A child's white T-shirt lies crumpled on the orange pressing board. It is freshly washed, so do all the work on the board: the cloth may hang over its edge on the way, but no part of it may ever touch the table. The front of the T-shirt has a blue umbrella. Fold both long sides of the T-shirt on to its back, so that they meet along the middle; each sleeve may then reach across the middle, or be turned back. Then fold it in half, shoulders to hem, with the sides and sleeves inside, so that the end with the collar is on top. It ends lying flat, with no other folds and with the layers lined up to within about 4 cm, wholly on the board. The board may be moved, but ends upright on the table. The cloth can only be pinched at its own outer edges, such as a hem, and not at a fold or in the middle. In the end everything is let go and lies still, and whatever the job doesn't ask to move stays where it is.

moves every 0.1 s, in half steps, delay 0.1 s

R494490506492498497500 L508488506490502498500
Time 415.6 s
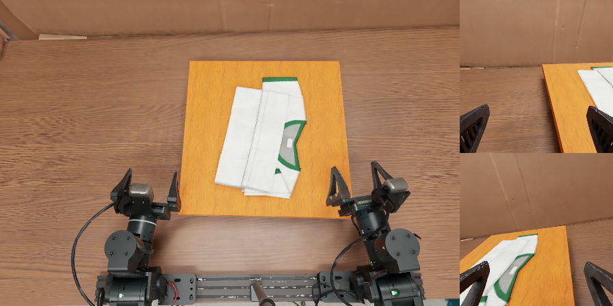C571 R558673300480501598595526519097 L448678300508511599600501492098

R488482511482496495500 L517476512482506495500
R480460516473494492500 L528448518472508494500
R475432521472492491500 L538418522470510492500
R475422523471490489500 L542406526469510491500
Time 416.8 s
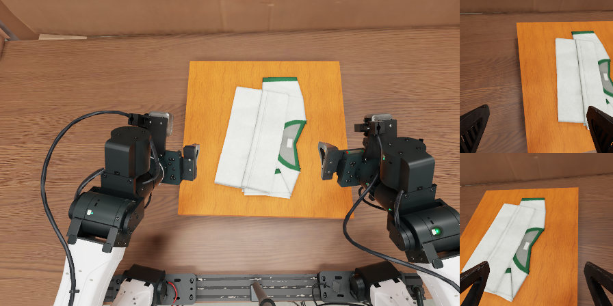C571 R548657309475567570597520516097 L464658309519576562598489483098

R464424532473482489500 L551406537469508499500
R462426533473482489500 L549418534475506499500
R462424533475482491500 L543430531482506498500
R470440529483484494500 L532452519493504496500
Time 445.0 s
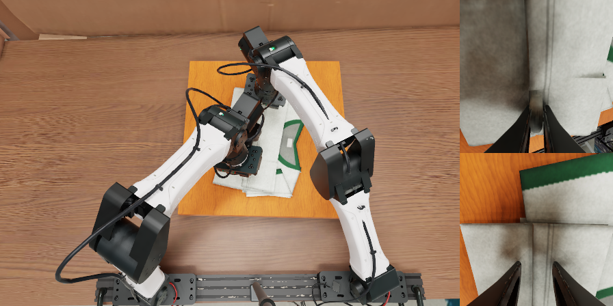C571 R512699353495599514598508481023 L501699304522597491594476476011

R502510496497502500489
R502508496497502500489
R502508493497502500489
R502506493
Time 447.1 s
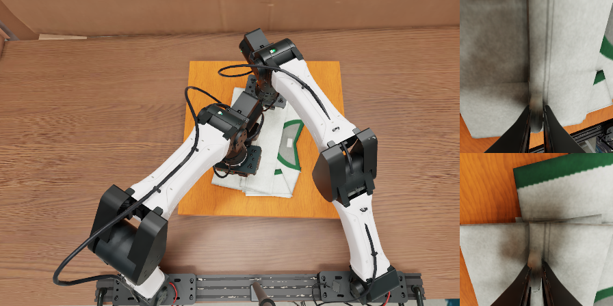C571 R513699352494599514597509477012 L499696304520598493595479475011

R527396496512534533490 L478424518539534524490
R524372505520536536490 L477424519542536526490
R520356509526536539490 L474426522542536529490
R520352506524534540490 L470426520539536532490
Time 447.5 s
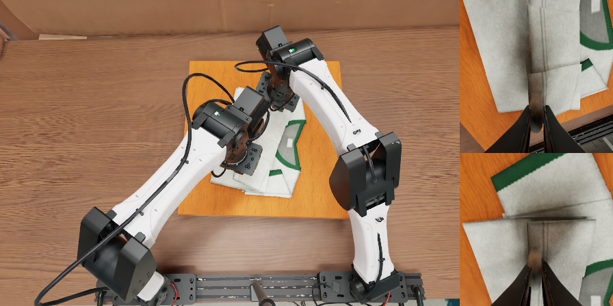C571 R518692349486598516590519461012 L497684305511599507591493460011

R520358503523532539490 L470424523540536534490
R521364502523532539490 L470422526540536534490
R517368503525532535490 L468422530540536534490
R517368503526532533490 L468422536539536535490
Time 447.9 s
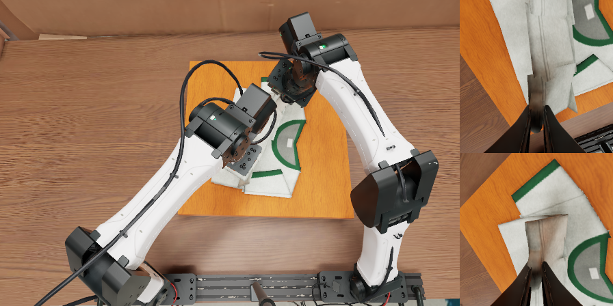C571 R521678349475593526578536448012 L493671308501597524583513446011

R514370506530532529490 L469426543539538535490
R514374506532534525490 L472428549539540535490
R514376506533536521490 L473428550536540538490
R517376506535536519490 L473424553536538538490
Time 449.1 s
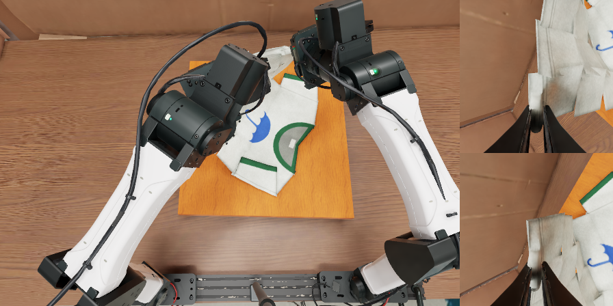C571 R526639354474563574526578443012 L482629332488562578533576445011

R520356536546524517490 L489444602529520536490
R517346541549520517490 L495446602529518536490
R519352546548520515490 L496448600529516536490
R519366549544520514490 L499448600529514536490
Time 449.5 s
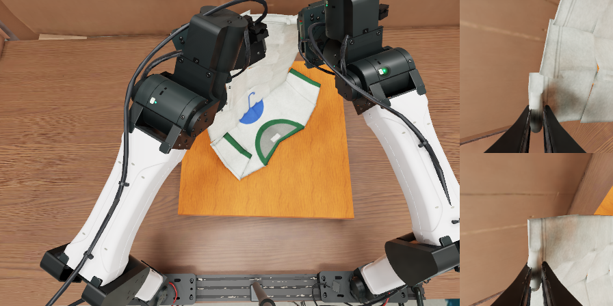C571 R527623361477545587514589458012 L480614348489541591521590462011

R517372550544518514490 L500450602530512538490
R520370550546518514490 L503452605532510536490
R520372558552516514490 L502460606532506533490
R520376567553514513490 L502466609535504531490
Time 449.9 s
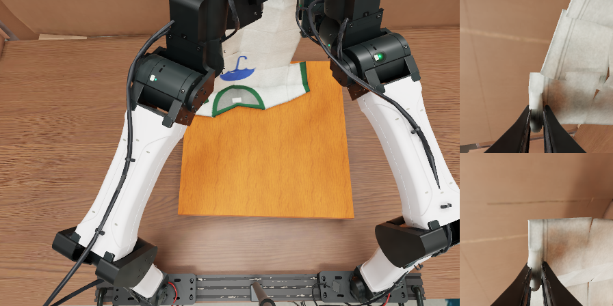C571 R526612370480528594506596473012 L479602361489519597512598482011

R521388574554510510490 L503474610535502528490
R522396578554508507490 L503482610533502526490
R521406566548508501490 L506492599528502523490
R517412550542506498490 L505498586522500520490
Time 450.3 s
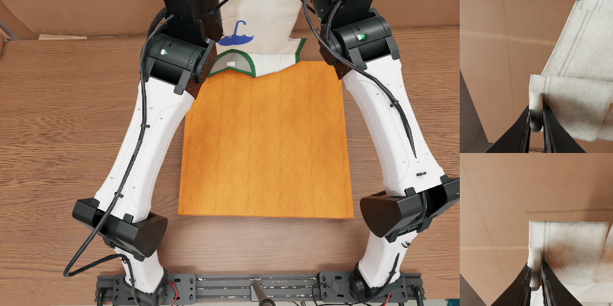C571 R526602386482502598498600498012 L478591377488493599505600508011

R515420519533504497490 L507510560511500517490
R518426496526504498490 L508516537504502513490
R520428481520504498490 L506520524500502508490
R522426479520504498490 L507518521
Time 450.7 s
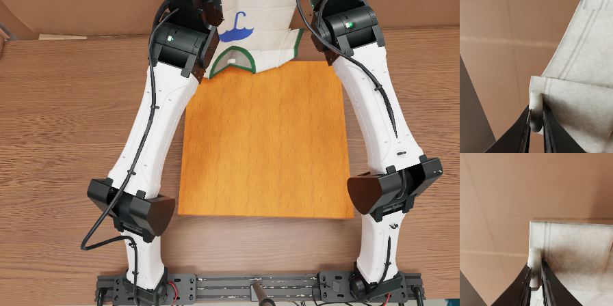C571 R525600393483494598498600506012 L478589384489484598499599516011

R520430481520502498490 L504520521
R520436481517502498490 L504520521
R517448483514502498490 L502522520
R512462486510502499490 L504520516
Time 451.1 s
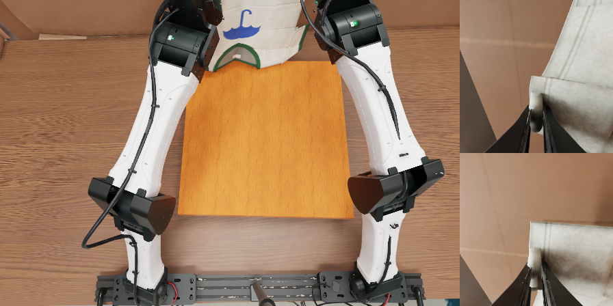C571 R527595392484489598499599511012 L479590385489484598498599516011

R504476490506500500490 L503512509
R502484490 L500504503
R502488493
R500492494
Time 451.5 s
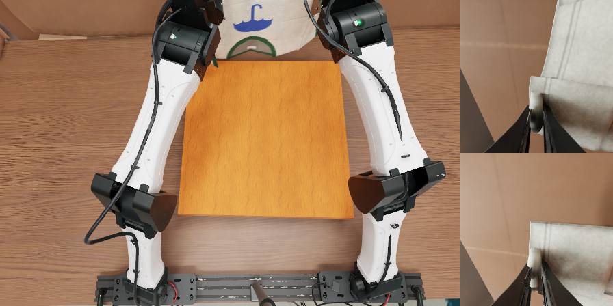C571 R528593391485487598499599513012 L479592386490485598497599515011

R502492496
R502492496
R500492494
R502494496
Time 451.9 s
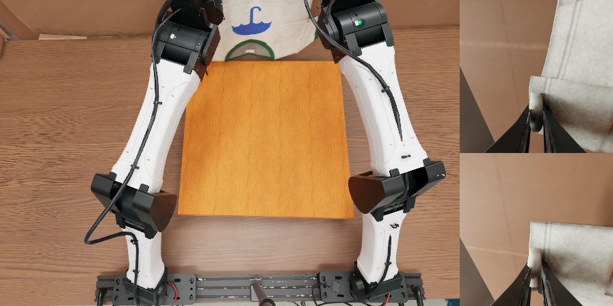C571 R528592391485486598499599514012 L479592386489485598497599515011

R500496497
R500496497
R500496497
hold
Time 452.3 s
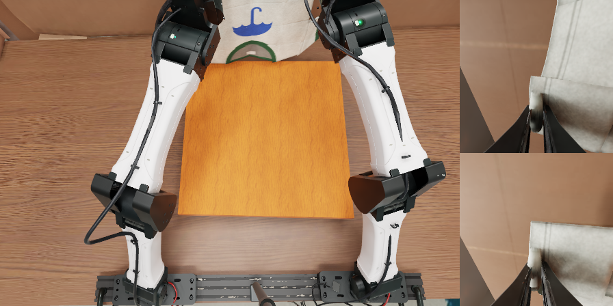C571 R528592391485486598499599514012 L479592386489485598497599515011

hold
hold
hold
hold
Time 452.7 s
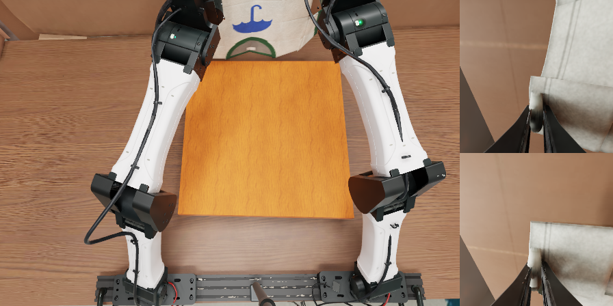C571 R528592391485486598499599514012 L479592386489485598497599515011

hold
hold
hold
hold
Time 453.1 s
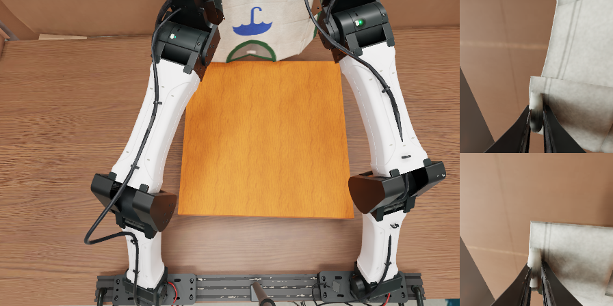C571 R528592391484486598499599514012 L479592386489485598497599515011

hold
hold
hold
hold
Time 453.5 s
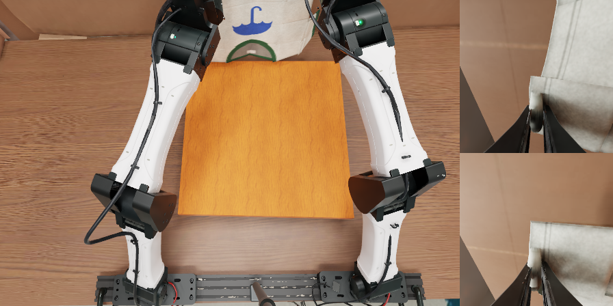C571 R528592391484486598499599514012 L479592386489485598497599515011

hold
hold
hold
hold
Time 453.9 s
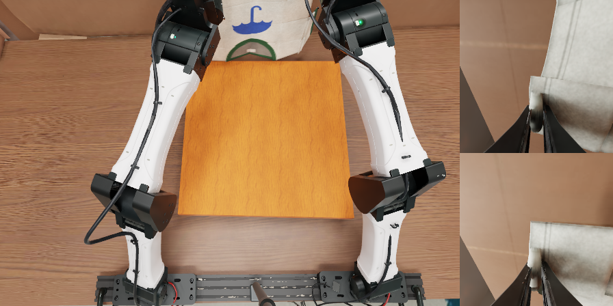C571 R528592391484486598499599514012 L479592386489485598497599515011

hold
hold
hold
hold
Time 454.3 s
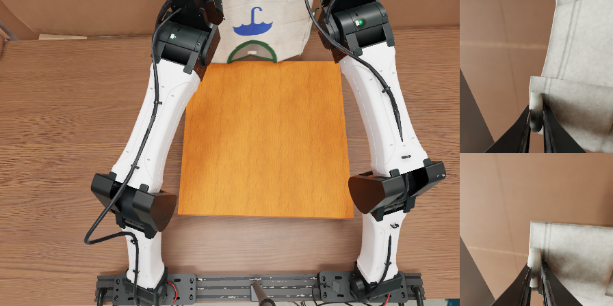C571 R528592391484486598499599514012 L479592386489485598497599515011

hold
hold
hold
hold
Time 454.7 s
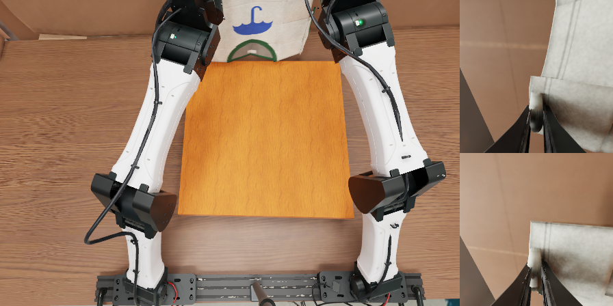C571 R528592391484486598499599514012 L479592386489485598497599515011

hold
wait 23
R504494496500504500490 L506492497
R507488493500506500490 L509486495
R514480486501510501490 L516478490500502500490
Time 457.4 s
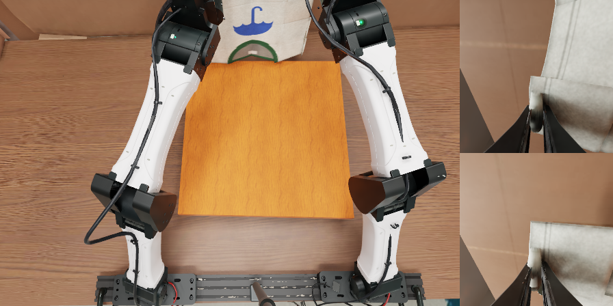C571 R528591390484487598499599513012 L479592386490486598496599514011

R519476482501512501490 L523470486
R524490482499514501490 L529486489499504499490
R526498478499514501490 L540508492494506500490
R526514478496512501490 L545530495490506501490
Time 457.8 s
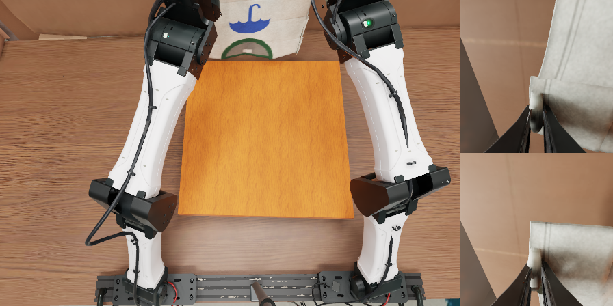C571 R531587387488486598499599514012 L479586383490484598497599516011

R524530485494512500490 L543532493490504501490
R517550492490512498490 L534540487490502501490
R513564496487510498490 L525534477492502500490
R509570489484510498490 L515524458493502498490
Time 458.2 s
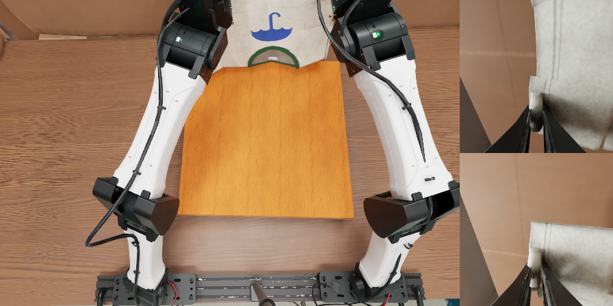C571 R534587382492486599499599514012 L484594383492491599496600509011

R506570478484510501490 L510514444493500496490
R504564463484510501490 L510512432494500494490
R501560455487508501490 L513514430494500494490
R497560450487508501490 L512522431493500496490
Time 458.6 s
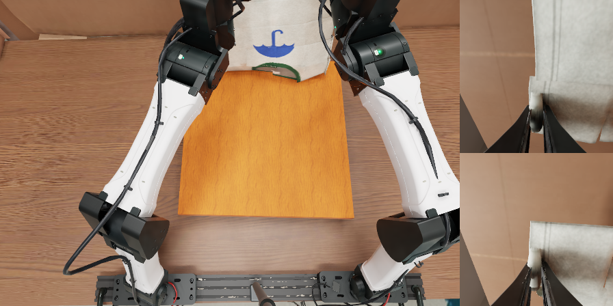C571 R537595377496493600500600507012 L485600376493497600497600503011

R493564449486508500490 L510528432490500496490
R491568450484508501490 L510530435489498497490
R493570452484508498490 L512530434489498497490
R496576449483508500490 L512538428486498497490
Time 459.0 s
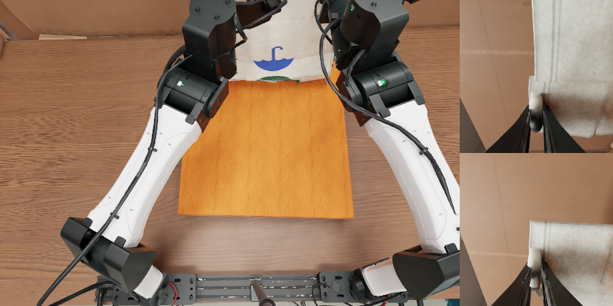C571 R538601365498498600500600502012 L486606364493503600498600497011

R496582443482506498490 L512546425484500498490
R495572457483506500490 L508536442489500497490
R497576456482504498490 L507536441487498495490
R496584452480504497490 L509544437484498498490
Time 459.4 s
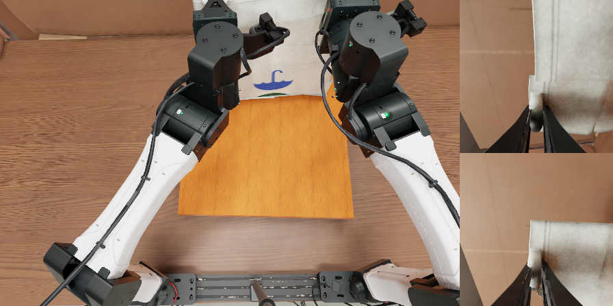C571 R539606355500503600500600497012 L486612354493511599499599489011

R495588455480504497490 L510544438484498498490
R496584452482504498490 L510542438486498497490
R496590449480504497490 L507548435486498497490
R496590452480502497490 L509548439486498497490
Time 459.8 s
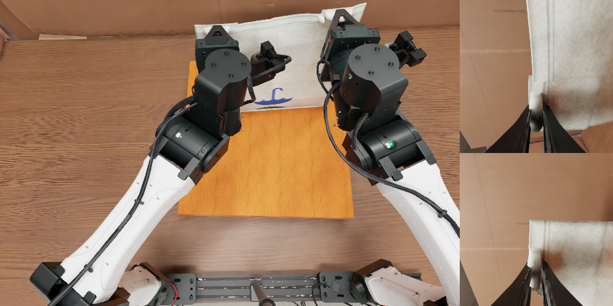C571 R539613346500509600500600491012 L487619345493519598499598481011

R496592452480502497490 L509550439485498495490
R497596450480502497490 L507554438485498495490
R496598452480502497490 L507556438485498495490
R498600452482502495490 L507556438485498495490
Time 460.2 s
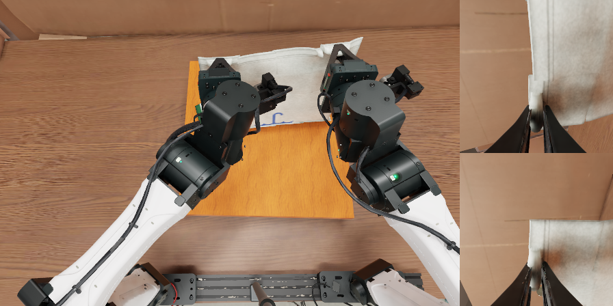C571 R540622336498516599500599484012 L488628334494528596499596471011

R500602450482502495490 L507558438485496495490
R498602452482502495490 L507558441486496497490
R498600452482502495490 L507558441489496497490
R498602449482502495490 L506560439489496497490
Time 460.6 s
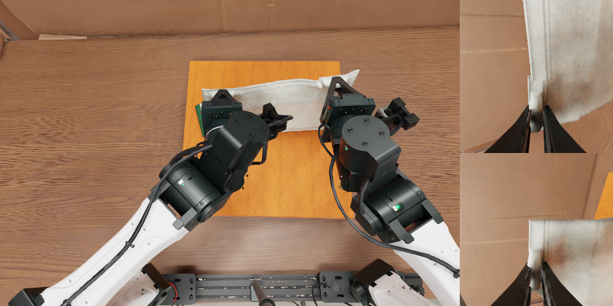C571 R540633325496521598500598479012 L489639323494538592500592462011

R500600450482502495490 L506558442487496498490
R503600451480502494490 L506558442487496498490
R503602451479500495490 L506560442487498495490
R501600452479500495490 L504558444487498495490
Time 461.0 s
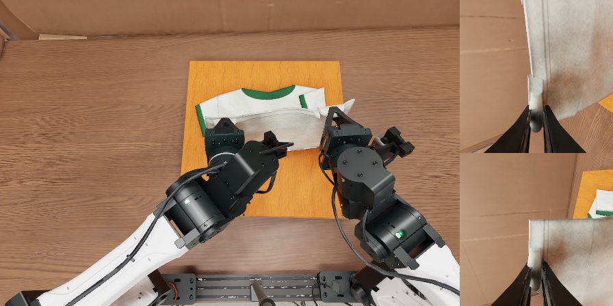C571 R541644315494528596501596472012 L489650313495546589500589454011

R501600452480498497490 L504558444487498495490
R501602449477498497490 L506560442486498494490
R503602451477498497490 L507562444486500494490
R501598452487498507490 L506562445486498494490
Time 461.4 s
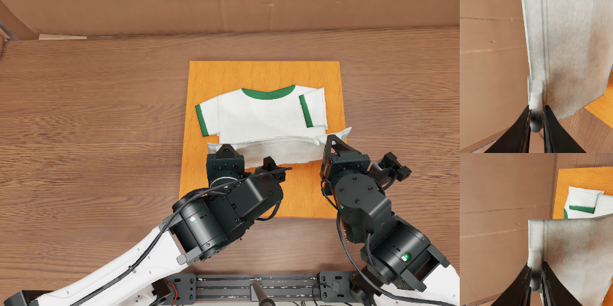C571 R542653307490535593501594465012 L489658304496553585501585447011

R501600452495496515490 L507564444485500495490
R502584465497498514490 L507550455489500497490
R502576468500498517490 L508550456489500497490
R498580466502494523490 L507552455486500497490
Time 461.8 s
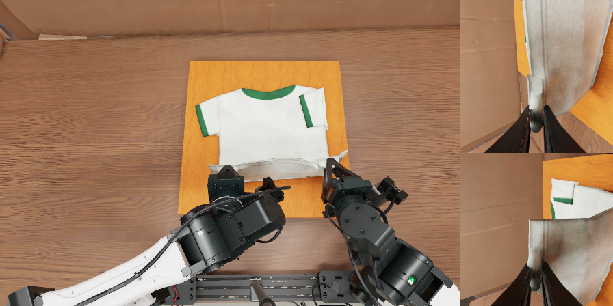C571 R542663298482532593491594466012 L490668296497559581502581441011

R500592459486490508490 L505562451483502497490
R501596460469488491490 L508566451485504495490
R494586467458486479490 L507558455485504495490
R488572470458484479490 L505550462487504495490
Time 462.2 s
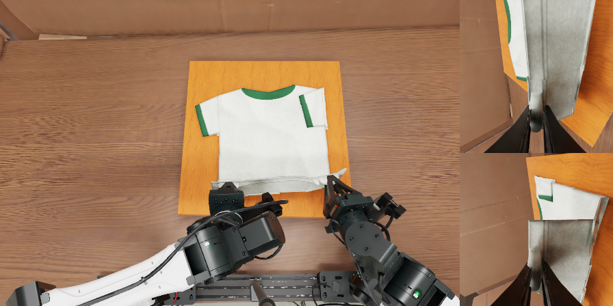C571 R545675291478541588492589456012 L490678289499565576503576435011

R486554474459486483490 L506542466489504497490
R486548477464486488490 L506540469489504497490
R492546480468490489490 L508536473490504498490
R492536486476492492490 L508526479493504498490
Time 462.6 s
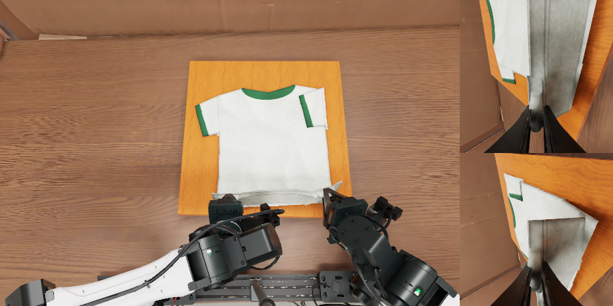C571 R544681287476557579501581442012 L490683285500569572504572431011

R492532488480494494490 L508520482494504500490
R496530490485496495490 L506518483494504500490
R499532490485496495490 L505520482494504500490
R499534490485496495490 L505520482496504501490
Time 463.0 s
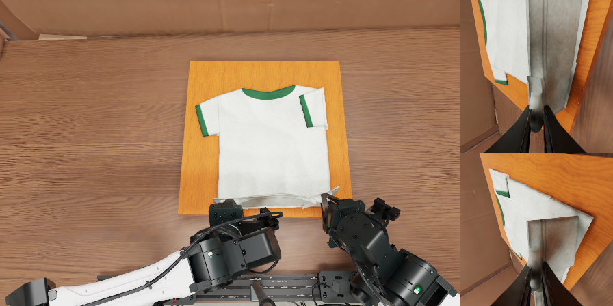C571 R543684285473563573503577436012 L490686283502571570505570429011

R499536487485496495490 L506520483496504501490
R499538487485494495490 L506522483496504501490
R502534490486496494490 L505520485496504501490
R503534492487498493490 L503514486496504504490
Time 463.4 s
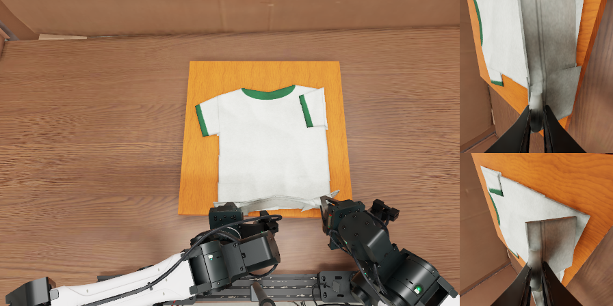C571 R543685284471565571502574433012 L490688282503572569506569428011

R502532493490496490490 L504508490497504503490
R503530494492498491490 L504506493
R503530494492498491490 L503506492498504504490
R503530494492498491490 L503506492498504504490
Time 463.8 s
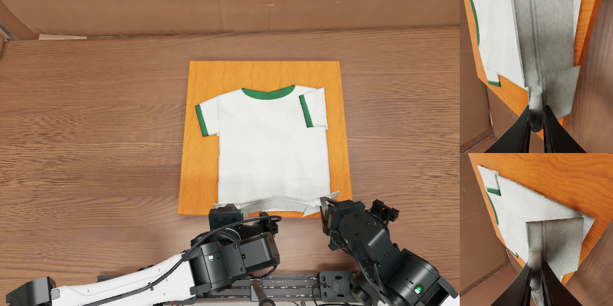C571 R543685284470565570502573432012 L490689281503573569506568427011

R503530494492498491490 L503506494
R503528497492498491490 L500506497
R501520499494498494490 L499506499
R501512499 L499506499
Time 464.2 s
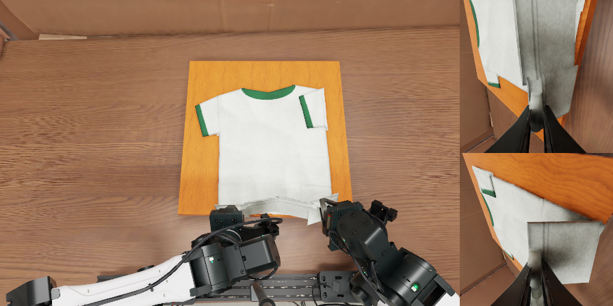C571 R543688283472568568504572430012 L491689280504573569505568427011

R501504499 L499504499
hold
hold
hold
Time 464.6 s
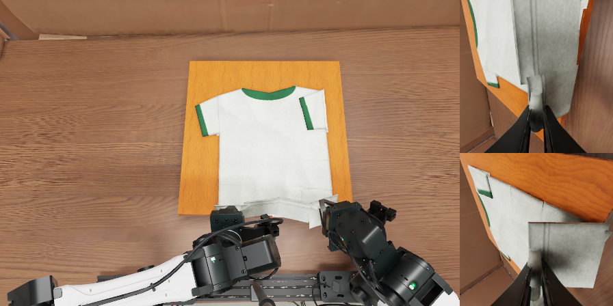C571 R543689283472569567506571430012 L491690280503573568504568427011

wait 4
R500496508508502500490 L500496511504500502490
R500494517516504499490 L499494523508500503490
R501488533527506499490 L499490540513500505490
R502482542537510498490 L496488554517500509490
R505484545538512494490 L490488559521498513490
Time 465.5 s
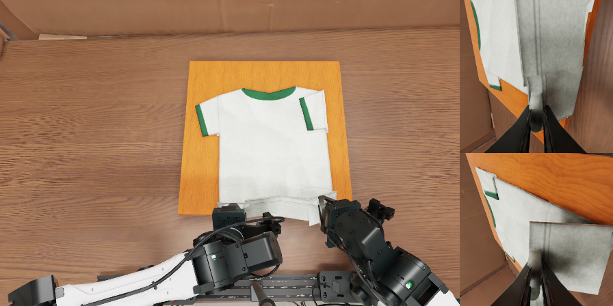C571 R543689286472563573503576435012 L492689283504572570504570428011

R508486540534516490490 L489490555519498515490
R512488530526516489490 L488492542518498513490
R512492527522516488490 L488492536517496512490
R511492526522516488490 L488492534515496510490
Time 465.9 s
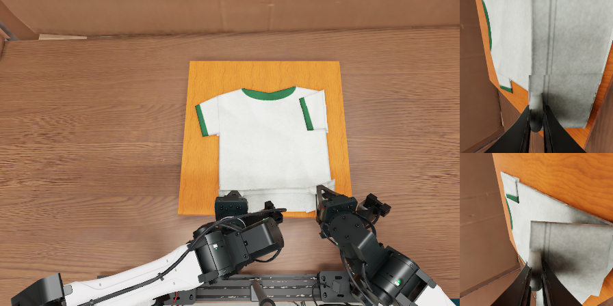C571 R542688292477551583501585448012 L493689289502566575502575434011

R508494523520516489490 L488490534514494509490
R509494521517516489490 L486492532514494509490
R509492521519516491490 L488492531514494506490
R508492520517516492490 L488492531513494507490
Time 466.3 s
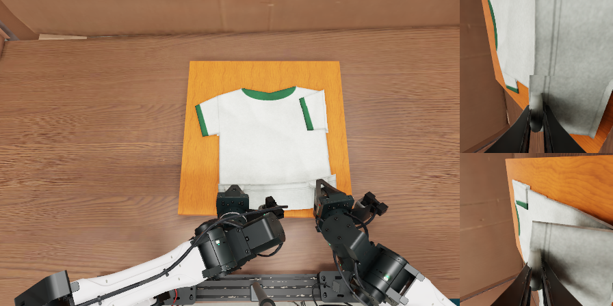C571 R542687295484544588501590456012 L493688293500563578501578437011

R508494517516514490490 L487492529513492507490
R508494512512512492490 L487494524510494507490
R507494504507508493490 L488492517508494503490
R504492502506506497490 L488492514506496503490
